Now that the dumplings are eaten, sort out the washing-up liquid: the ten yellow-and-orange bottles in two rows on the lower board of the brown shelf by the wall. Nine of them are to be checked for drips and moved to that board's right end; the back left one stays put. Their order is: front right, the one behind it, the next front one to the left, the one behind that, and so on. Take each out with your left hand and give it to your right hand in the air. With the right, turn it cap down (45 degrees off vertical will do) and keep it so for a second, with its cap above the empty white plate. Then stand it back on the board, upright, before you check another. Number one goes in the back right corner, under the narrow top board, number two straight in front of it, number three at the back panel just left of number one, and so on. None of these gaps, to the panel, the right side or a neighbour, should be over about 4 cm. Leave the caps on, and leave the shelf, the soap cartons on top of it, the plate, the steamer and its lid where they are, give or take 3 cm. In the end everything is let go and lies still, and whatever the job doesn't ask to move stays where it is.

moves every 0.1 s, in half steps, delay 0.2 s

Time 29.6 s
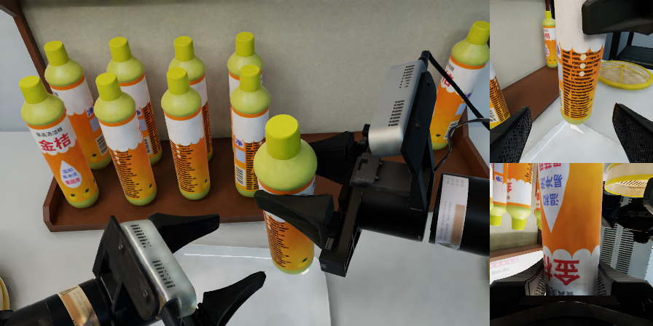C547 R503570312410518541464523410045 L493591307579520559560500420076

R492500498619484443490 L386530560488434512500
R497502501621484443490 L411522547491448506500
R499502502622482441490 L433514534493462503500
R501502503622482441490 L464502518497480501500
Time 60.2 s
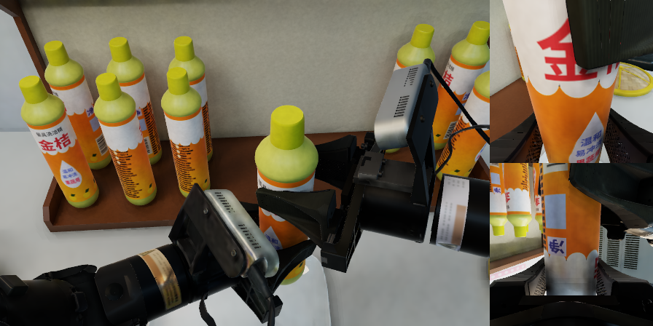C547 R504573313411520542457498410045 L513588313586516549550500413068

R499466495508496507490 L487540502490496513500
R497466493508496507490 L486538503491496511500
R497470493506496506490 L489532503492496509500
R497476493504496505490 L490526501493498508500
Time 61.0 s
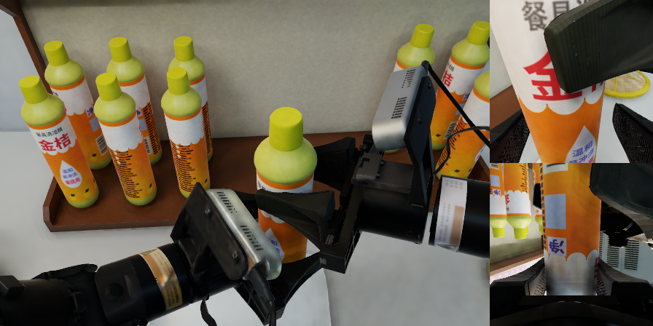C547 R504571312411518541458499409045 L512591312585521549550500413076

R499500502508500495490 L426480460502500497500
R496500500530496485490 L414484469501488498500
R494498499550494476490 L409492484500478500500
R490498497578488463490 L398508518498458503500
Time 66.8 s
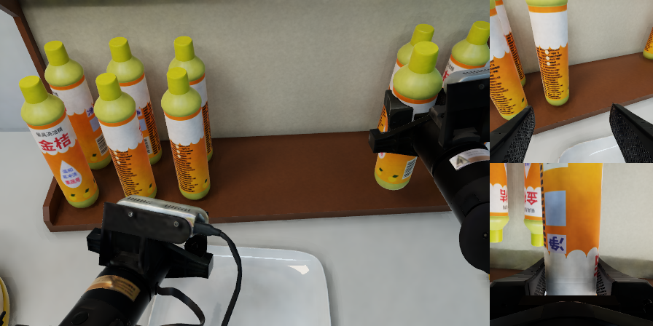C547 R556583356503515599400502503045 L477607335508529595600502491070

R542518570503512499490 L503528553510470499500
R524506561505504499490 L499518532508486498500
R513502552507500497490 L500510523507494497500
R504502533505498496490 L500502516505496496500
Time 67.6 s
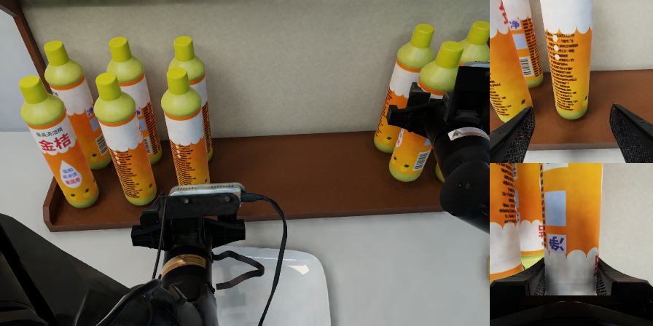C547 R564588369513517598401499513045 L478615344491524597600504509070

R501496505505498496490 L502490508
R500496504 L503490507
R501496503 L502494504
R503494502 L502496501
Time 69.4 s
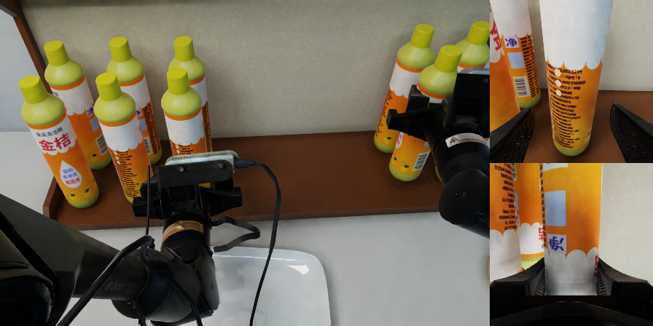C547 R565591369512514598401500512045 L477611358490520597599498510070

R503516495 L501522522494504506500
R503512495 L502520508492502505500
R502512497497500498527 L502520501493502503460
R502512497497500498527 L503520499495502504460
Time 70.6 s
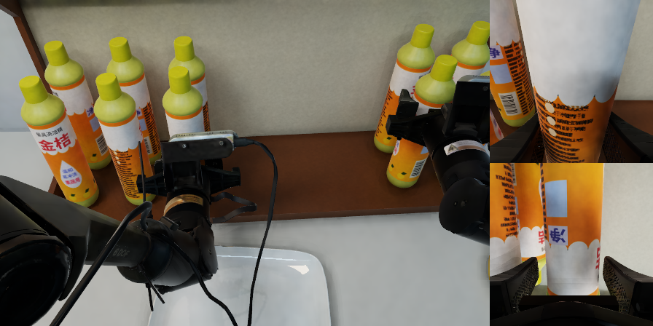C547 R565592368511514598401500511070 L477611364492521597600500509042

R489488433 L500456488
R481470416504498500500 L500454477
R476458413511494502500 L502450466
R455432435521480508500 L508454451508502498490
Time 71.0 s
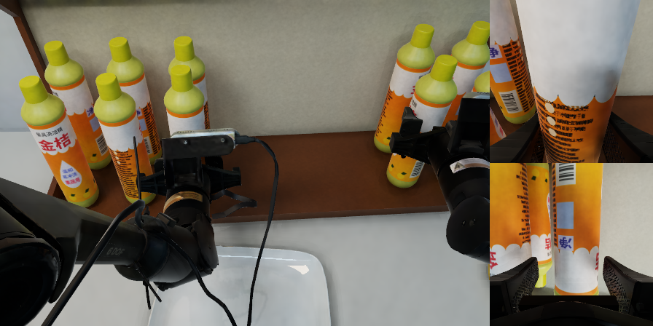C547 R564593359511517598401500511070 L477611363491527596600502509042

R436410459529466513500 L515456441511506497490
R402382464539444521500 L526456434515518495490
R374366456542424523500 L537458431516528493490
R364376431536412517513 L549440434514538492490
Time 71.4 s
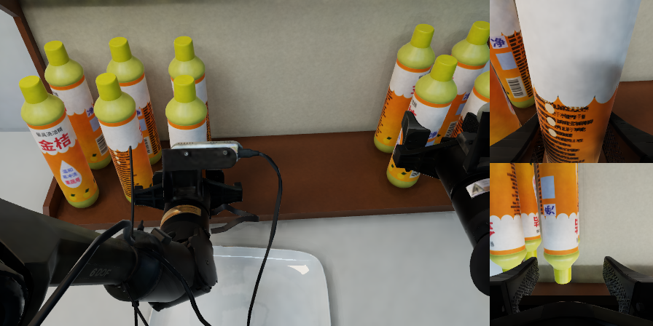C547 R555581350494505600400494495070 L478612353494529595600504504042

R366392409528408512513 L559424438514548492490
R376428385514410499506 L562398440515552490490
R387458370505412491500 L564366445519552488490
R409498365493420477500 L568366443520552486490
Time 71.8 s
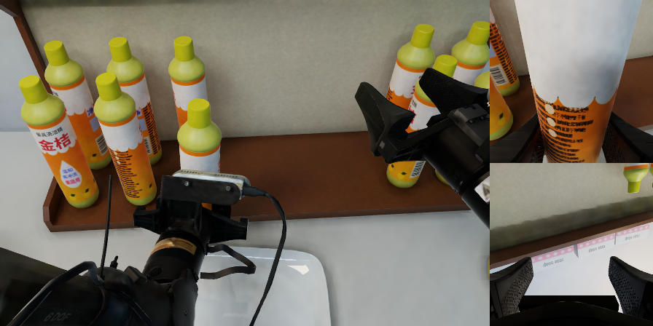C547 R533562337447486584416490446083 L485610342517533593598504480042

R429526363486426468500 L568376438520554486490
R457550378482442461500 L571404429519562484490
R477564395481454458500 L577424420518568483490
R491554429483472466500 L581432413516574482490
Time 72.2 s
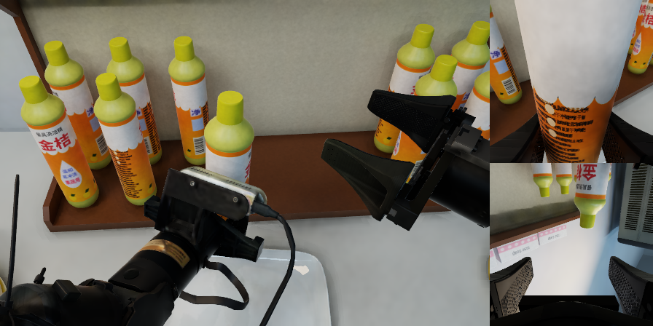C547 R521563315416499554446497416083 L496600330546532583587502451042

R499540455488484477500 L586432409516574482490
R504520479494494487500 L574428424515562479490
R502506492496498495500 L563424438515550476490
L541422464515532476490
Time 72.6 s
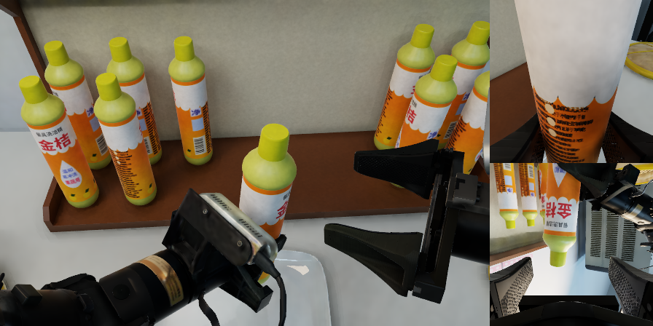C547 R520570305410517541458499409083 L508601315576534556559501419042

R502496501 L529422483515518476490
R501494503 L521424496515510476490
R501494503 L518422501515506476490
R501494503 L517422503515504476490
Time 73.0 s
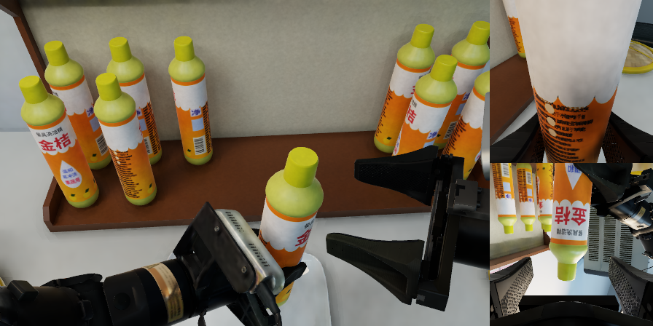C547 R520571305410518540459498409083 L511601311581534548551500414042

R501494503 L517424503515504476490
R501496503 L517424503515504476490
R501496503 L517424503515504476490
R501496503 L514432504512502479490
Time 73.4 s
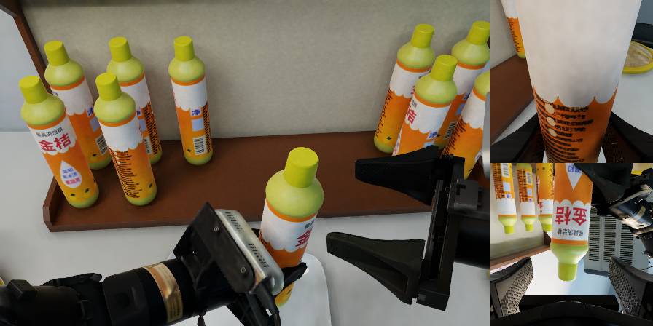C547 R520571305410518541458498409083 L511600311582532548551500414042

L509450501509502485490
L504474500503500490490
L500492500
hold
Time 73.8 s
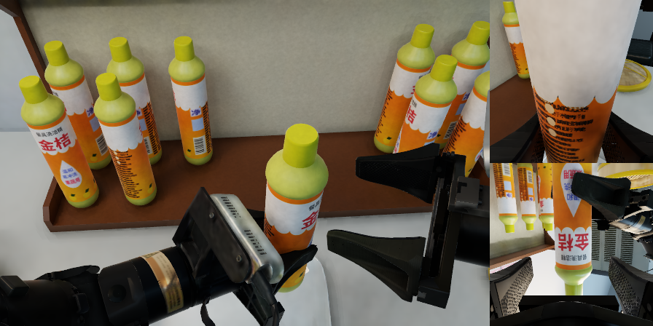C547 R520570305410517541458498409083 L513592312585522548549500413042

hold
hold
hold
hold
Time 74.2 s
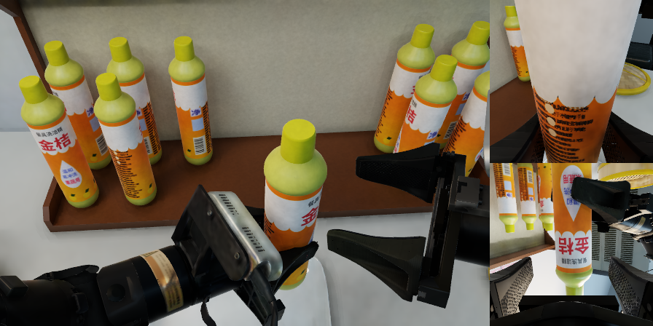C547 R520570305410517541458498409083 L513591312585522549550500413042

R495500501
R489502503
R464504513
R442508523
R430510530
R426512533
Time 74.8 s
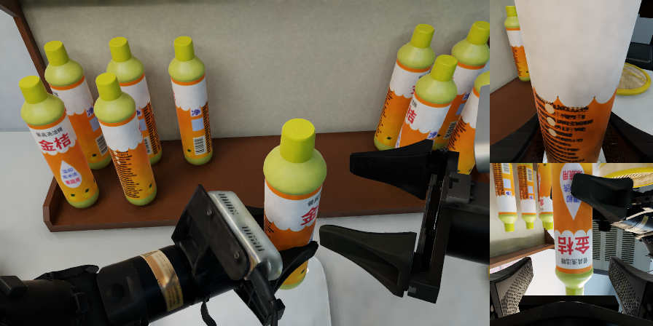C547 R516570307410517541458498409083 L513591312585522549550500413042

R443512524
R463510515
R481508505501500498460
R488508500501500498460
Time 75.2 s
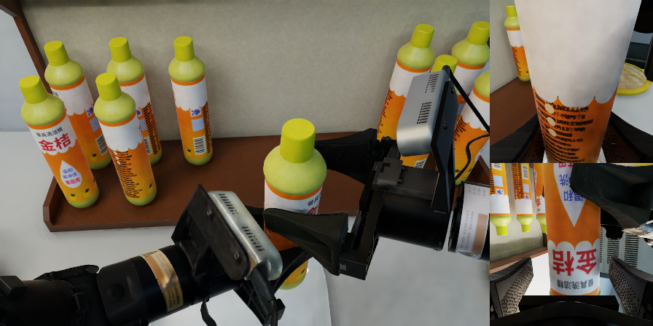C547 R507571312411517542457498410083 L513591312585522549550500413042

R492508498501498498460
R496508500499500497460
R496508500499500497460
R497508501499500497460
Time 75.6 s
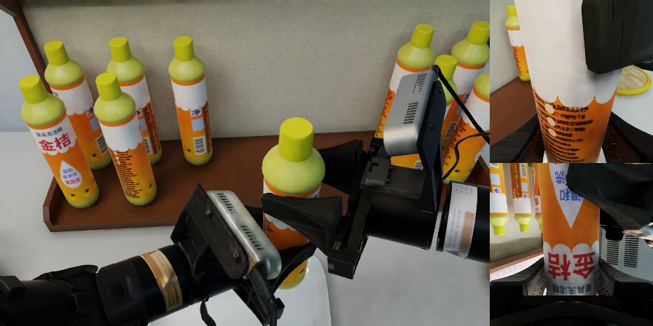C547 R505571312411517542458499409047 L513591312584522549550499414042

R498508503499500497460
R499508502499500497460
R499506502
R499506502
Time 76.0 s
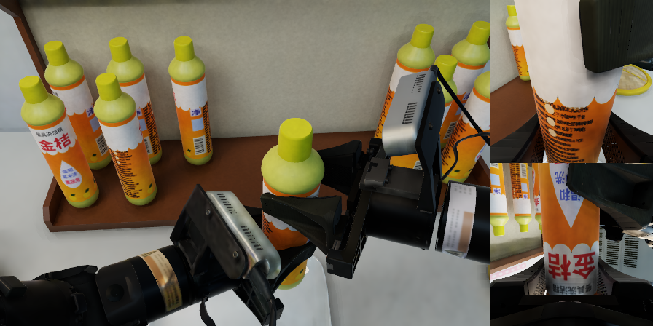C547 R505571312411517542458499409046 L512591312584522549551499414042

R499506502 L502500501502502501536
R502504501 L502500501502502501536
L502500501502502501529
R498478492505496508490 L498520499496500507509
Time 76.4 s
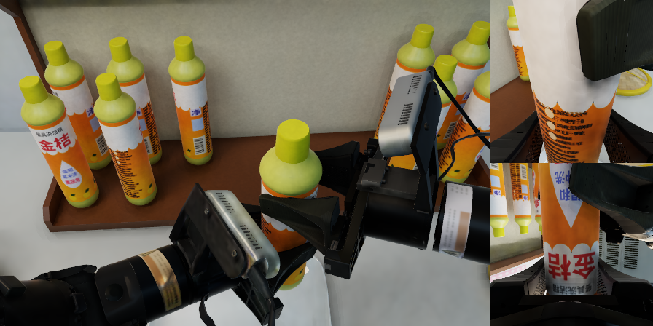C547 R506577313413523543456498410046 L513588312586517549550500413072

R493458489508494514490 L497532498494498510500
R492458490506494513490 L496530500494498510500
R495464492505496510490 L496526500495498509500
R498474496505498508490 L497522498494500506500
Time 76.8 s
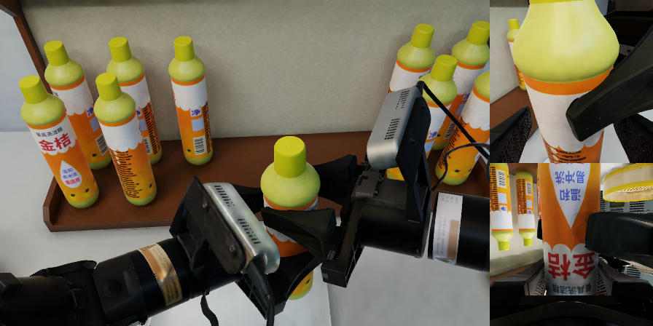C547 R505576312412522542457499410046 L513588312585518549550500413076

R500484500 L497516498
R501494503 L481510489
L466506482
R499500502504500498490 L440496468498498499500
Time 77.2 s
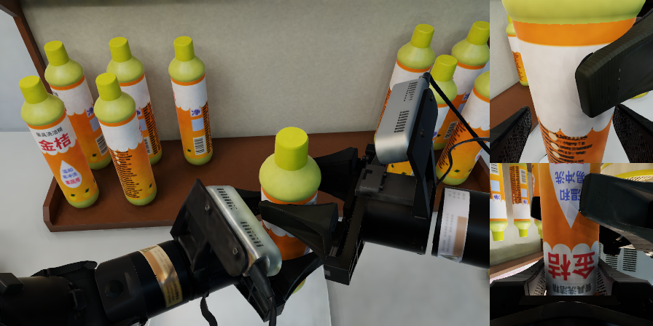C547 R505573312411519541458499409046 L513590312585521548549501413076

R497500501508500495490 L423484460
R494500499529496487490 L410486471501486498500
R490500497547492477490 L405492487501476498500
R484500495577488462490 L395508518497456501500
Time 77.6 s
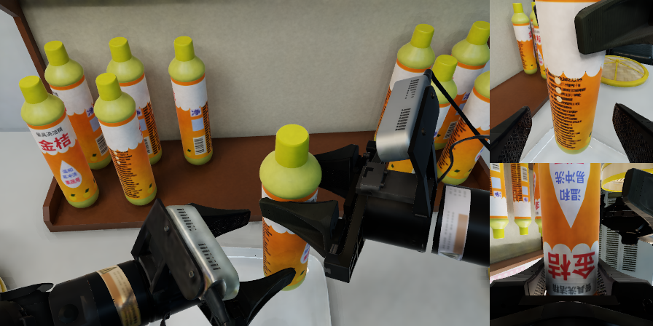C547 R505573312411518542459508409046 L499591306582523552554501416076

R481500493595484452490 L387524544492442505500
R481502493610482445490 L385530559491434506500
R484502495615482441490 L385528561494434506500
R488504497618482441490 L410518548495448504500
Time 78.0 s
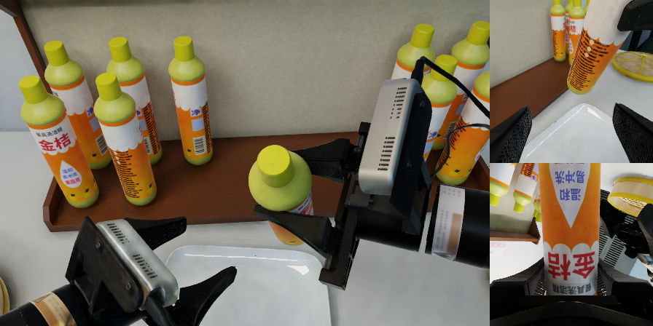C547 R503572311411517542473554420046 L484595311566528570573500432076

R491506499621482440490 L434510535496462502500
R496506500621480440490 L463504519498478499500
R496508500622480438490 L480498509501490498500
R497508498622480438490 L491496504
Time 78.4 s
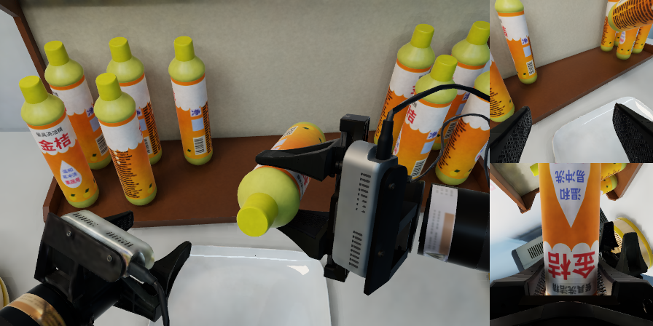C547 R501571311411517543504595470046 L472598317547532583587500451076

R497510498623478437490 L496496502
R497510498622478438490 L499496502
R496508495619478439490 L499496502
R496508495605482447490 L499496502
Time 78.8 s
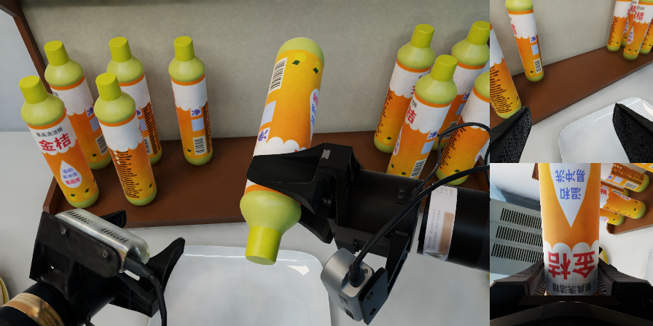C547 R502571311411517543537583542046 L471598318546532583588500452076

R495508497588484455490 L499496502
R497508498559488468490
R497508498536492480490
R498508496517496487490
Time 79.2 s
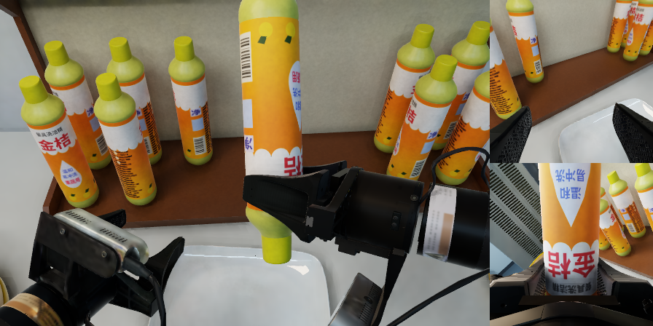C547 R501571311411517543545549575046 L471598318546531583588500452076

R496510495510498492490
R497510498504498493490
R497510498503498495490
R497510498
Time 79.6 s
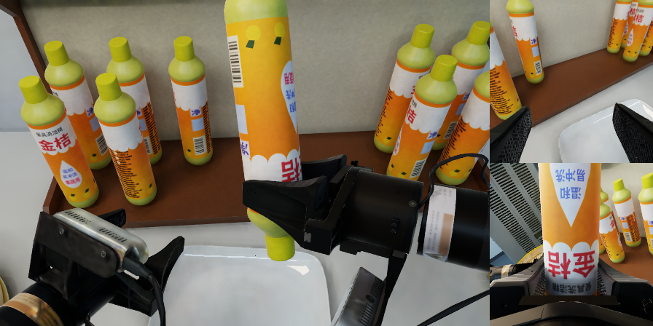C547 R501571311411517543546542578046 L471598318546531584588500452076

R498508499
R498508499
R498508499
R498506499
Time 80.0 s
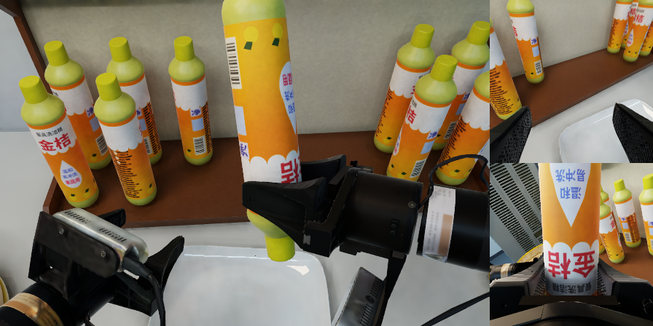C547 R501571311411518542546541579046 L471598318546531584588500452076

hold
hold
hold
hold
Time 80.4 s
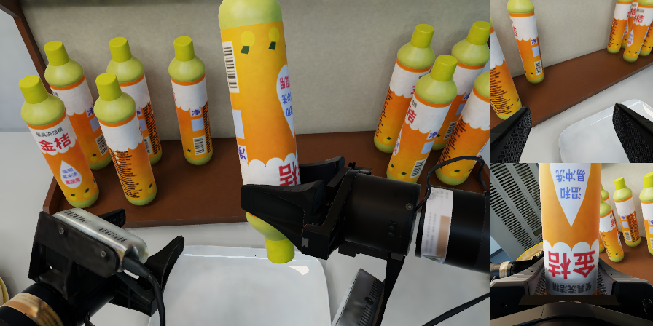C547 R501572311411518542546541579046 L471598318546531584588500452076

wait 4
R500500500496502502490
R500498500492502505490
R495486511474508519490
R493474524455512536490
R488444551433520564490
R483412574420526589490
R492392598416532611490
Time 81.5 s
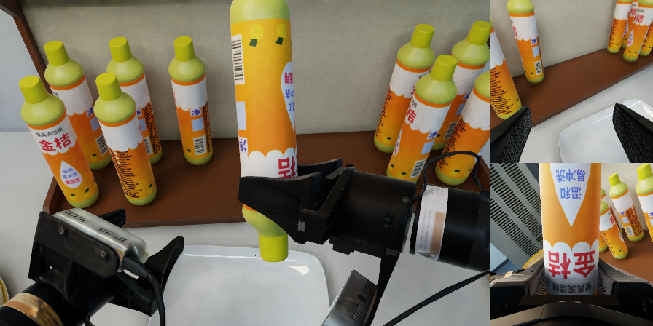C547 R500570316413513547542569560046 L471598318546531584588500452076

R504384613417536621490
R527396622423536627490
R544410625429538628490
R562438622436540629490
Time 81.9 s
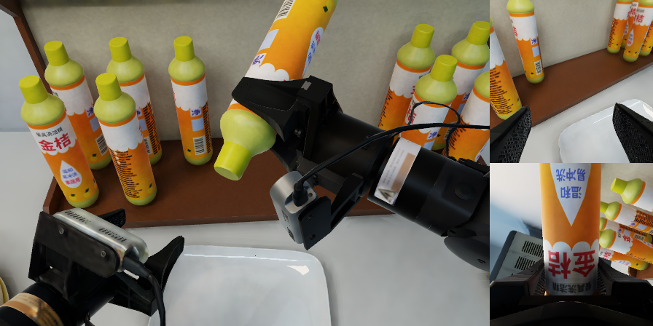C547 R499558333424491565502599515046 L471598318546531584588500452076

R574458617440542630490
R590486606447546629490
R598508597451550627490
R603540577457556624490 L501502505500498500500
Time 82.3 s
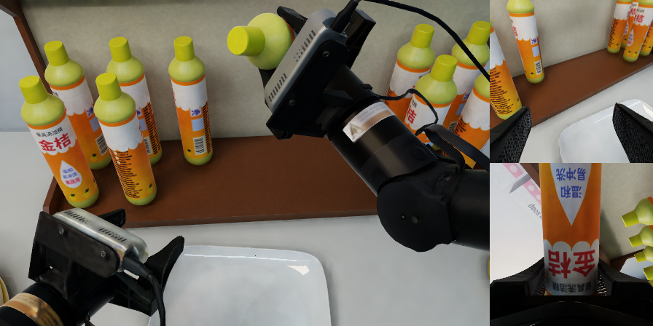C547 R509555354459481589436576486046 L471598318546531584588500452076

R603564562461560619490 L504502512500496500500
R598588543466564599490 L517508541503486499500
R591604532467564578490 L531510568505478499500
R578594533472554546490 L547514611508462498500
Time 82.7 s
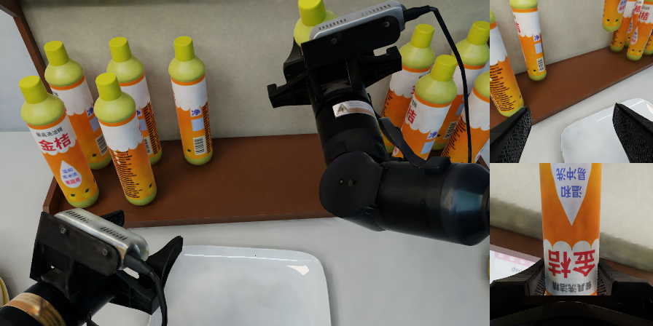C547 R525568366504497600402518505046 L471600319543533584589500455076

R566578542477542523490 L555518636511452497500
R551544562486522508490 L553524652513438498500
R552516581496512500490 L545530654513430498500
R545498588 L525530632511428497500
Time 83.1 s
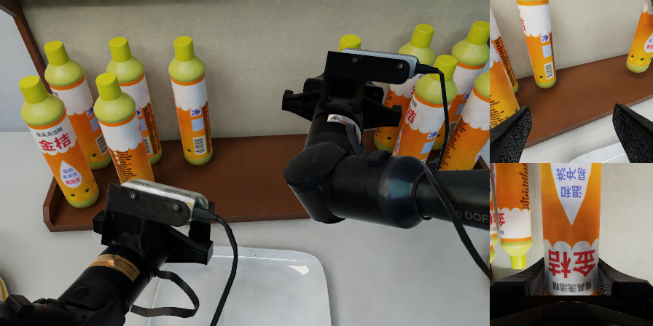C547 R535586372531519593405501531046 L480606340521530593598501478076

R534490586507498497490 L510528611510430499500
R521486566507494497490 L499518579507442500500
R509484550505492496490 L495512558507452500500
R500478531506492494490 L496502533505468499500
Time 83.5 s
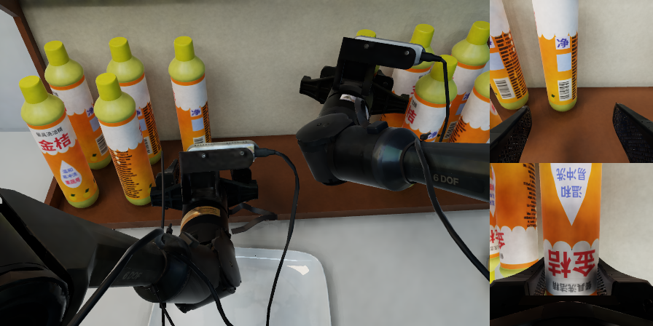C547 R543590384535520591407501536046 L482613361482525595598502518076

R496474518508492495490 L502496520505482499500
R495474511508494495490 L508492510503492499500
R497474510507494497490 L510488506
R497474510507494497490 L512488503
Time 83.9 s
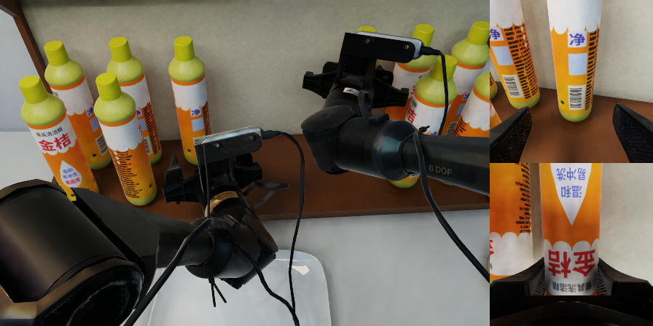C547 R543591387534521592406501535046 L480615365467524591594503533076

R497474510507494497490 L512488503
R498476508507494497490 L514488504
R501480505505496499490 L515488502
R502486501 L512490503
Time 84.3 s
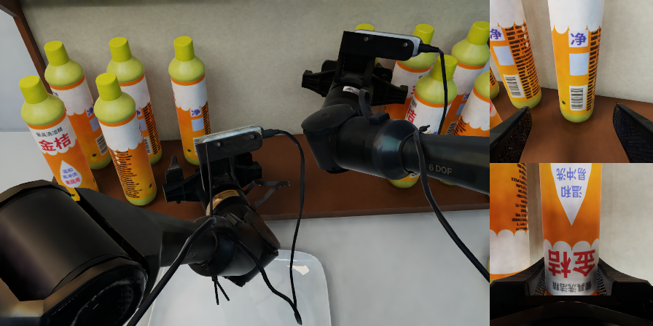C547 R543590388532519593405503533046 L480615365466524591594503534076

R503490499 L507492500
R501494498 L504494500
L502496501
hold
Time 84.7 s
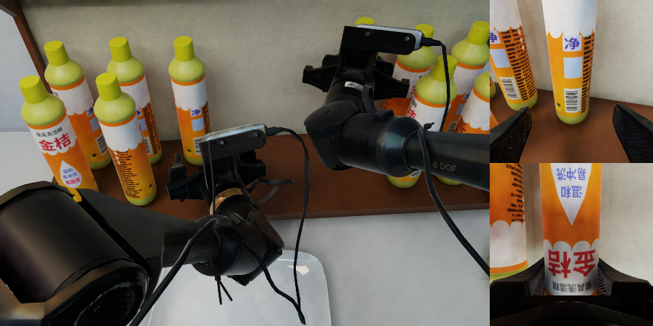C547 R543587389532517593405502532046 L482614365467523592594502533076

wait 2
R501506498 L499498506
R501508498 L495498511
R500518500 L487498537
R500524500 L481498559
R502532501 L474504578
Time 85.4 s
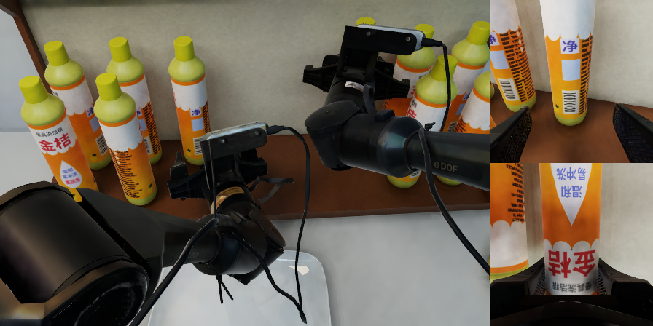C547 R543588388531517593405501532046 L482613367467522592594501533076

R502542501 L471508586
R503538502 L479512569
R504532500 L484512549
R507522500 L493514526
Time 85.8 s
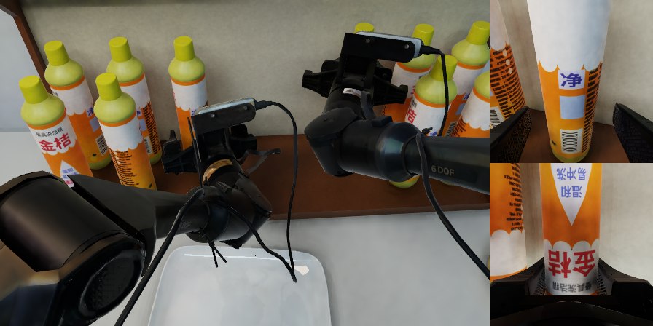C547 R542591388530517594405500531046 L477612380467521592594501534076

R505520499 L500512512
R507520500495504497527 L501512505497504501460
R507522500495504497527 L500512504497504501460
R505522499497504498521 L500512504498504499460
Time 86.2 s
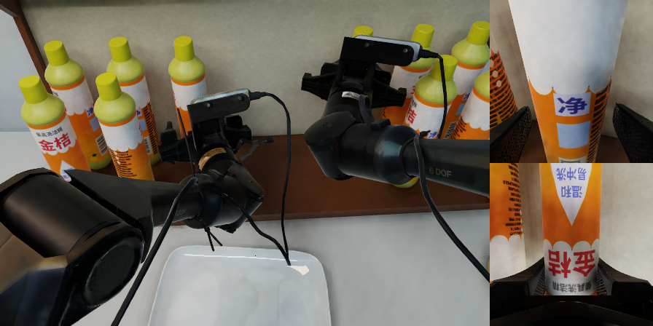C547 R542591389530516594405500530050 L476612383467522592594501533062

R503532499492502498500 L501512503497502498460
R500536500491500499500 L502512501497502498460
R498534499491500499500 L502512501497502498460
R498530499493500500500 L502512501497502498460
